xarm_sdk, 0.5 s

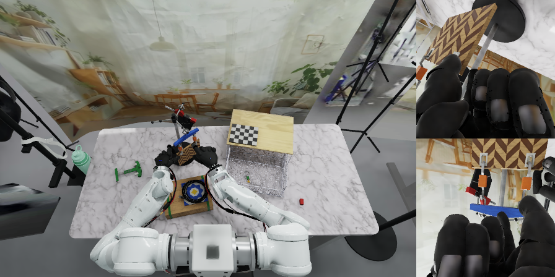R 487 78 274, 40 80 -45, -81 7 -59, 28, tips 1 -125 193, 18 -152 190, 11 -119 114, 15 -111 103, 21 -115 96. L 520 186 189, 49 -64 -59, 79 62 -1, 23, tips -27 140 199, -19 160 199, -11 118 119, -7 115 105, 2 117 92. Camera -119 -7 1290, 56 2 -83, -1 -100 -3
right.set_servo_cartesian([486.9, 77.7, 273.8, -127.5, 42.4, -53.9])
right.set_gripper_position(255)
right.move_thumb(0.8, -125.0, 192.5)
right.move_index(17.6, -151.5, 189.7)
right.move_middle(10.5, -119.2, 113.6)
right.move_ring(14.7, -111.1, 102.9)
right.move_little(20.8, -114.8, 96.2)
left.set_servo_cartesian([520.3, 185.9, 189.3, -178.8, 54.0, 129.1])
left.set_gripper_position(217)
left.move_thumb(-26.6, 140.2, 199.0)
left.move_index(-18.8, 160.1, 198.9)
left.move_middle(-11.2, 118.2, 119.0)
left.move_ring(-7.2, 114.5, 105.2)
left.move_little(1.9, 117.2, 92.0)

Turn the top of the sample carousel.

right.set_servo_cartesian([469.1, 27.3, 271.2, -140.2, 38.9, -72.4])
right.set_gripper_position(337)
right.move_thumb(-1.7, -122.7, 193.5)
right.move_index(16.5, -154.6, 192.0)
left.set_servo_cartesian([515.7, 217.9, 240.2, -180.3, 45.3, 121.0])
left.set_gripper_position(394)
left.move_thumb(-34.7, 132.7, 201.6)
left.move_index(-25.3, 170.3, 202.1)
